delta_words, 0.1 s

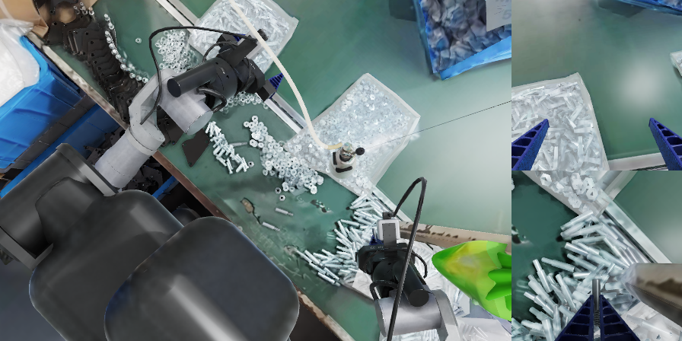R 265 1121 -73, -4 89 46, 100 -1 9, 8. L 15 1058 339, 64 58 51, 62 1 -78, 103. Camera 1171, -1 100 7, 100 1 0

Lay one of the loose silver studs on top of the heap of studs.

R left 1 down 2 tipaway 0 open 15
